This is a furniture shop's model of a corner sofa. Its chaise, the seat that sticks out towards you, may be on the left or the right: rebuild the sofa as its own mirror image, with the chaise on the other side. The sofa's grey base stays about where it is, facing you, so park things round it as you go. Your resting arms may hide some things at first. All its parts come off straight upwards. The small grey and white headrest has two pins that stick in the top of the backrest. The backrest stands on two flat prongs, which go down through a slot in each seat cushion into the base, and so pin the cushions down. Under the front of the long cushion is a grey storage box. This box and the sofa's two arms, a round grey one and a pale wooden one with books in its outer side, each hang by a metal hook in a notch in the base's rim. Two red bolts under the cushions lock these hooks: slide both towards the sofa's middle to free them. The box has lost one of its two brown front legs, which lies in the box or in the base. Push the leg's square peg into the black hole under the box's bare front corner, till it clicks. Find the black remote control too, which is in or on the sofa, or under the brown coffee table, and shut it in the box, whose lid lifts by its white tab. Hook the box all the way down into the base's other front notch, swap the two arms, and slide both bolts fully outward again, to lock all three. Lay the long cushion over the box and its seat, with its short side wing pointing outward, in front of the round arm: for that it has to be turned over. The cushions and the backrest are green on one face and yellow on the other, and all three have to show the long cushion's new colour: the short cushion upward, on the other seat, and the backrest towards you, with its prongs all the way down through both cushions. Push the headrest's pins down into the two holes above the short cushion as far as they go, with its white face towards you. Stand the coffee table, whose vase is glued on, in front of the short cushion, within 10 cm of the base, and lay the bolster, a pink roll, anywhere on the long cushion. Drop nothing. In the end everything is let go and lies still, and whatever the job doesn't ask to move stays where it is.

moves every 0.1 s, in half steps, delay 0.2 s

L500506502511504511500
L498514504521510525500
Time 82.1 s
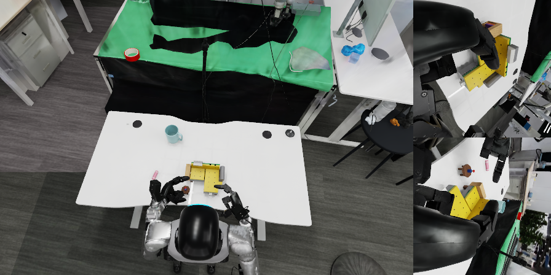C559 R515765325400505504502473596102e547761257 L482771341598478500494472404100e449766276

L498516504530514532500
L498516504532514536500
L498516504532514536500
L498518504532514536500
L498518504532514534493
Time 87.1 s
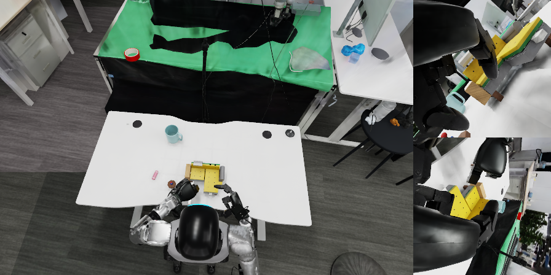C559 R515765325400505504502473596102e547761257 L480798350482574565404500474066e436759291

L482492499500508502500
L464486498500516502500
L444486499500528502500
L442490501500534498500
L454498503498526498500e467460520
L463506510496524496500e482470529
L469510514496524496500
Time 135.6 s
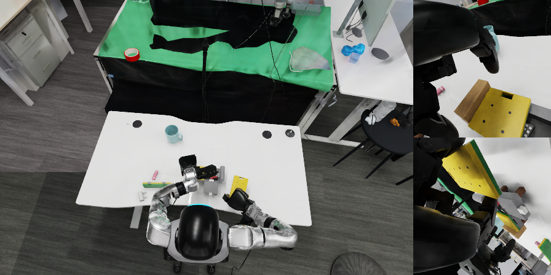C559 R544794333512589543405498531072e579736283 L490789371499600500495500400089e460749323

R561540487496514500490 L510500499
R546528491498510500490 L510500497
R538526492496510500490 L512500495
R531526490496508500490 L512500495
R531526490494508498490 L508500498
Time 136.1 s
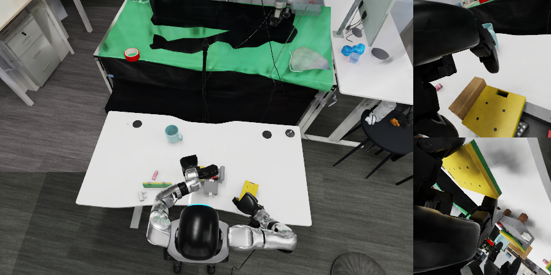C559 R556802331516591539408499540072e578738281 L491790372500600500496500400090e462750322

R529522490496506498490
R520514495
R514512497
R510514497
R510514499
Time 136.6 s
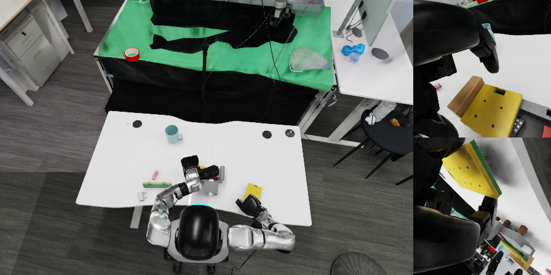C559 R560806329517592536410500544072e577740281 L492790371500600501495501400090e463750322

R510512501
R508512500
R506512500
R508510500
R508506502
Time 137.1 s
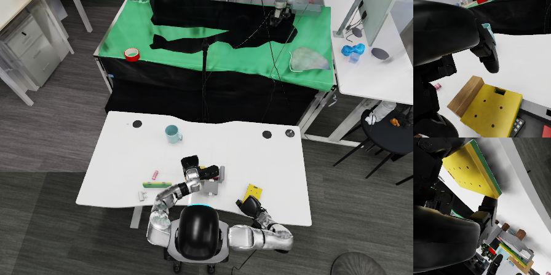C559 R560810329517592535410499545072e576742281 L492790371500600501495501400090e463750322

R508502502
R506500500
R506500500
R506500500
R506500500
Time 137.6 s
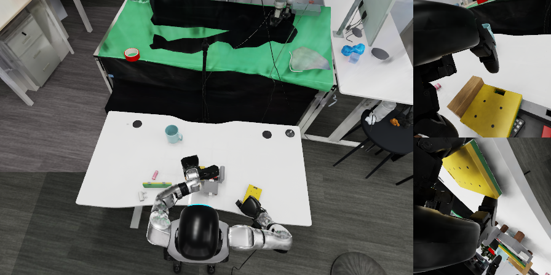C559 R560811329517592535410499544072e576743282 L492790371500600501495501400090e463750322

R506500500
R506500502
R506500502
R504500500
hold
hold
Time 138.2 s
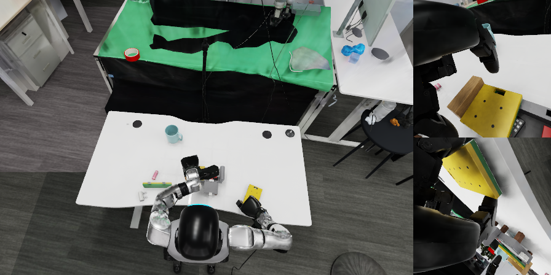C559 R561811329517592536410500544072e576743282 L492790371500600501495501400090e463750322

hold
hold
R498500500498502500527
R500500500498502500527
R500500500500500500523
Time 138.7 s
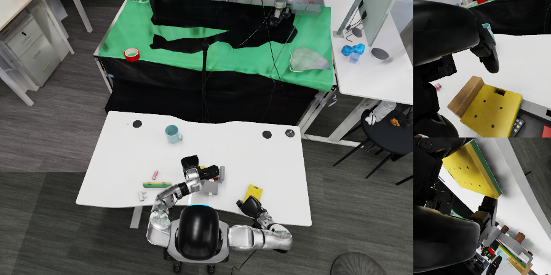C559 R561811329518592536410500544072e576743282 L492790371500600501495501400090e463750322

R500500500500500502514
R500500500500500502510
R500500500500500500508
R500500500500502500506
R500500500500500500505
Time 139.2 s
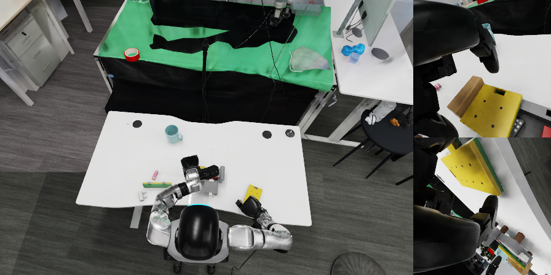C559 R561811329518592535410500544088e576743282 L492790371500600501495501400090e463750322

R500500502500500500505
R498500502500500500505
R496486500502498502505 L500508500
R492472500504494502505 L500518500
R492474500504494502505 L498516500
R492478502502498502505 L498520500498500498500
R498478502 L498522500
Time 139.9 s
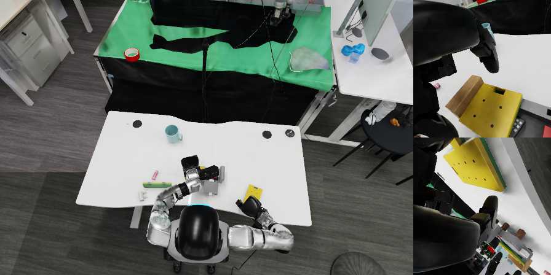C559 R561808329517592537410499543089e577741281 L492792371500600501495501400090e463750322

R502484500 L496520500
R500486500498504500500 L498518498
R502486500 L500518498
R502484500 L500520498
R502490500 L500520498
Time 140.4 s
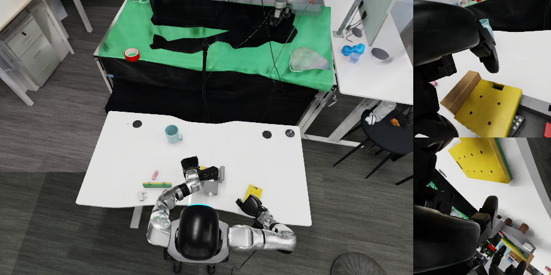C559 R560804329517592537410500543089e578738281 L492795372500600501495501400090e464752321

R500494500 L498520498
L498520496
L498514496
L498510496498498500460
L500506498498500500460
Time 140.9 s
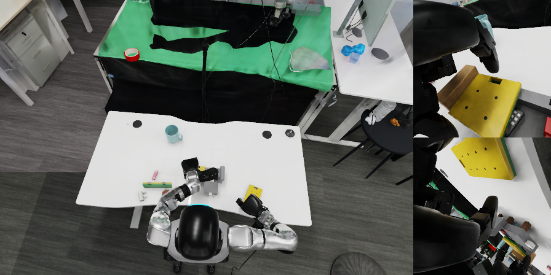C559 R560803329517592536410500543089e579736280 L492799372500600501495501400090e466753320

L498504498498500500460
L500504498498500500460
L502504496498500500460
L498504496498500500460
L498504496
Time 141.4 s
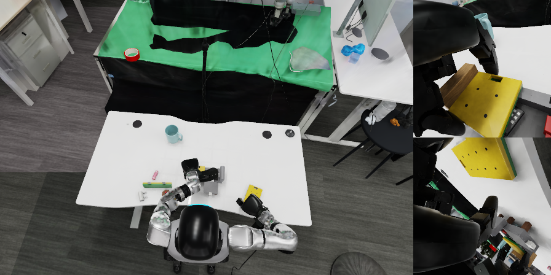C559 R561802329517592536410500543089e579736280 L492799372501600500495501400075e466753320

L502504496
L502502496
L500502498
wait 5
R488488507495504512500 L506492502502502498490
R477474513489508525500 L514480505504504498490
R465464518486510535500 L516466505506506496490
R461460518484512541500 L513452511510506497490
R459460518482512543500 L502444508508502498490
R459458520482514543500 L488444503502496498490
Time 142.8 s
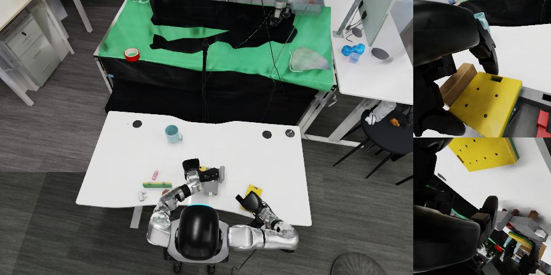C559 R557798331506595530413490548089e579734281 L494797371503600499493499400075e465752320

R457456522484512543500 L488448499501498484490
R459454522484512543500 L494452498504504468490
R459454522484512543500 L504454496507508456490
R459454522484514543500 L510450499509508451490
R459454524484514543500 L514446501511508451490
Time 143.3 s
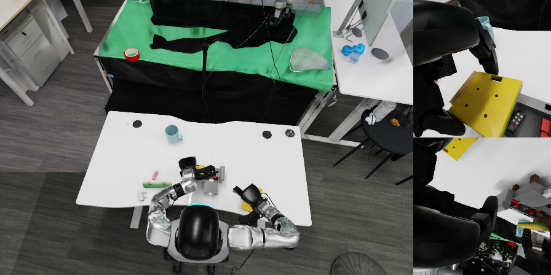C559 R549790335479596518424472559089e580733283 L491790369513599496492497400075e457752320

R457452524484512543500 L512444503511508451490
R457450526487512545500 L510444503511508451490
R457450526487514545500 L510444503511508451490
R457448526487514545500 L510444501509508451490
R457448526486512543500 L512444501509508451490
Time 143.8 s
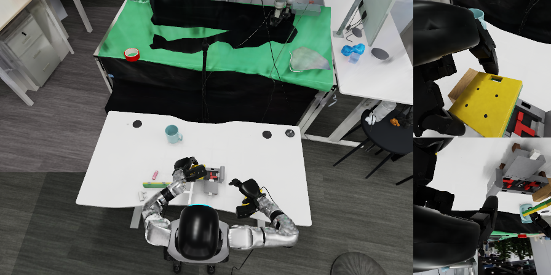C559 R541782339452587509442461571089e579734285 L492784366546589495486502401075e448755313

R457448526486512543500 L510446501509506451490
R459448526486512543500 L510446501511506453490
R459448526486514543500 L510446499511506453490
R459446526488514543500 L514446499509506451490
R459446526488514543500 L512450497507506452490
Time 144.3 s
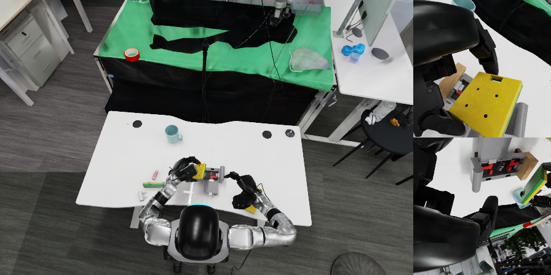C559 R533774342431572505460456581089e578736286 L495777364571571493482507402075e445758307

R459446526488512543500 L510450497507504452490
R459446526486512543500 L508452496507504454490
R459446526486512543500 L510452495507506454490
R459446524486512541500 L508454496505506454490
R461446524488514541500 L506456496505506454490
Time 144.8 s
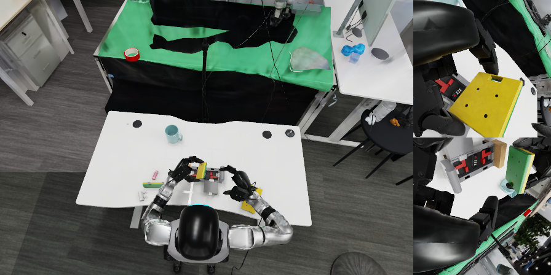C559 R524764347411545506485459590089e576740288 L499769361591540489481517403075e446761303

R475460517493510526500 L500468500504502468490
R475460515494508528500 L502468498504502468490
R471454520492510533500 L504464496504502464490
R469454518494510530500 L502470498504500472490
R479464513497508522500 L496480502505498486490
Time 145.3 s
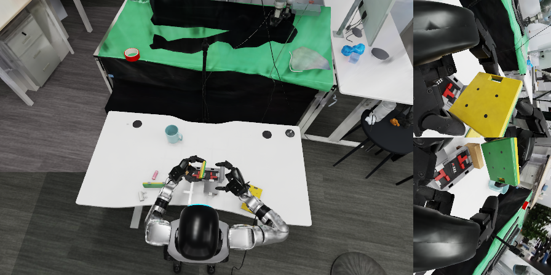C559 R517757351403523511503468595089e574744290 L501763359598514484481522404075e449763301

R485472511501504514500 L494488504504498496490
R487472511501504514500 L496490504
R486472509501504512500 L496490504
R486472507501504514500 L496490504
R488476507505502510500 L498490504
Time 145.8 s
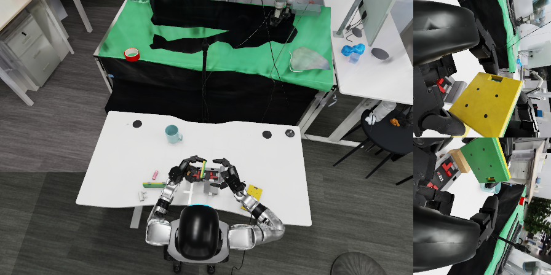C559 R513753353402510515512475596089e572747293 L501761359598505483482525405075e451764300

R492480504506500506500 L498492502
R496482504506500502500 L500496502
R498484504506500502500 L500498500
R498484504506500502500
R496482502506500502500
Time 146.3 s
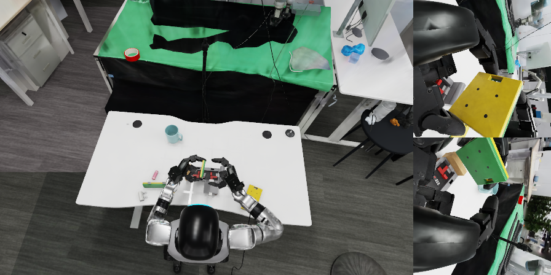C559 R512752353402507516514477596089e571748293 L501760359599505484483526405075e451764300

R496486502
R498490500
hold
hold
hold
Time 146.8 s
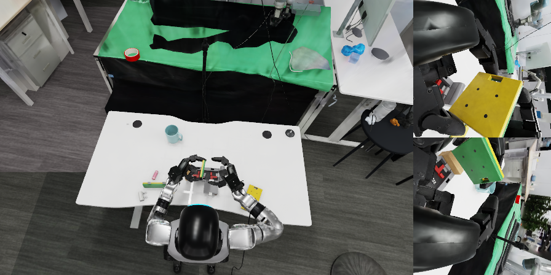C559 R511750354402505517515475596090e571748294 L501760359599505484483526405075e451764300

hold
R484504505
R471506510
R474508509
R478516507498502498500
R480516507
R476512505
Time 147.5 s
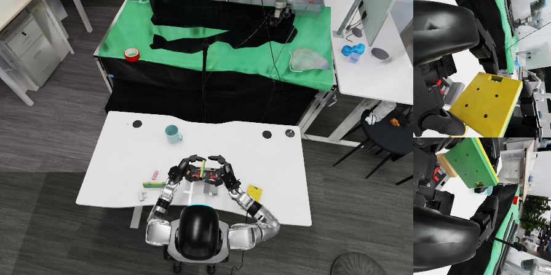C559 R507749355401504517515474595090e568750296 L501760359599505484483526405075e451764300

R484512505
R486512503
R486512503
R482510503
R482510503
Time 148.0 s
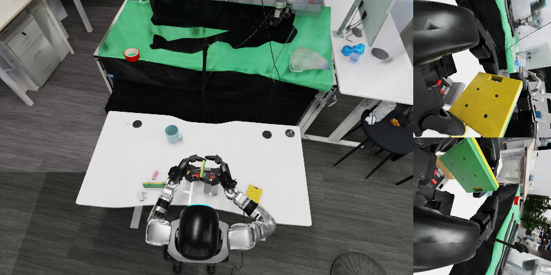C559 R504751356402504517516475596090e565752298 L501760359599505484483526405075e451764300

R486510503
R492510500500500498460
R496506500500500498460
R498504498500498498460
R498504500502500498460
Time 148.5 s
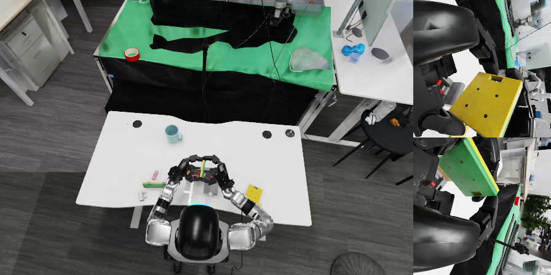C559 R501752357402504517516475596080e563753300 L501760359599505485484526405075e451764300

R498504500502500498460
R498504500502500498460
hold
hold
hold
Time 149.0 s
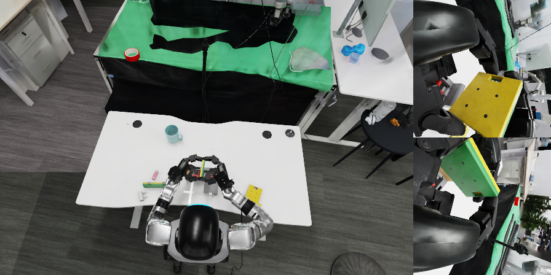C559 R501752357402504517516474595076e563753300 L501760359599505485484526405075e451764300

hold
L502498500500500498523
L502498500500500498523
L500500500500500500520
R500494498 L498500504500498500512
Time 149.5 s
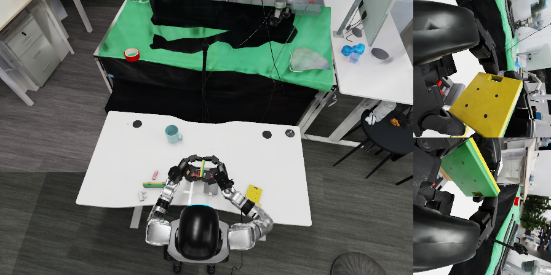C559 R501753357402505517516474595076e563753300 L501760359599505484484526405078e451764300

R500494498 L496500504500498500509
R500494498 L496500502500498500507
R500496500 L496500502500498500506
L498500502500498500505
hold
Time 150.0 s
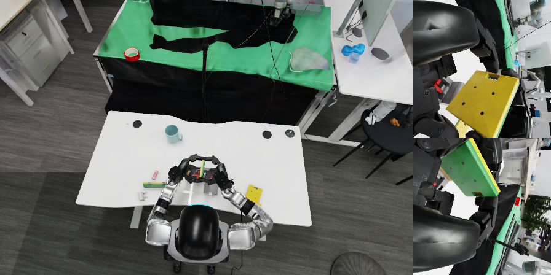C559 R501753357402505517515474595076e563753300 L501760359599504484483526405089e451764300

hold
L480500503
L458498506
L441502511502502506500
L435504514503502510500
